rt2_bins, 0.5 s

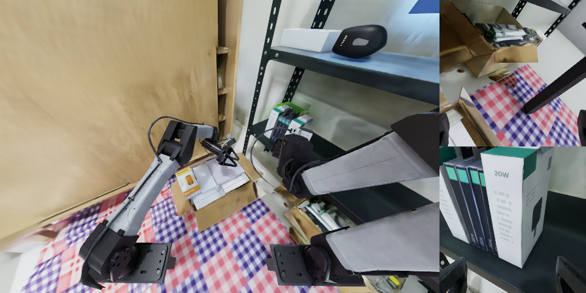R 357 -284 505, 85 -47 -24, -49 -87 -2, 69. L 381 -75 356, -45 -85 -28, -81 24 54, 98. Camera -6 0 863, 69 1 -72, 1 -100 0

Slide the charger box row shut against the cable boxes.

0 128 128 129 128 128 128 72 128 128 128 128 128 128 1
